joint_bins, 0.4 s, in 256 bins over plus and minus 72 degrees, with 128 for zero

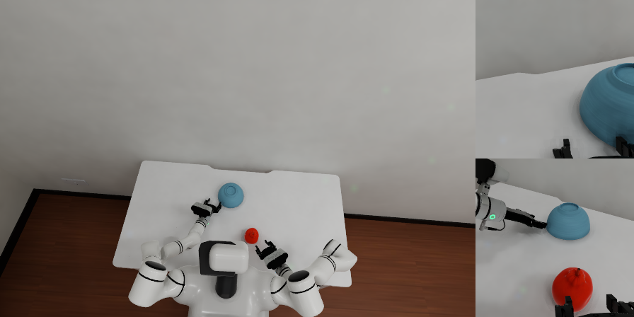R joints 34 85 -38 115 -58 -85 -56, 223 -144 118, 66 43 -61, 55 -83 1, 48. L joints -25 -116 147 50 64 -26 -120, 462 118 24, 80 -22 -56, -27 -96 -1, 61. Camera -84 -26 1471, 50 2 -87, 6 -100 1

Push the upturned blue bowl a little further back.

128 128 128 128 128 128 128 198 117 121 124 114 129 131 123 255
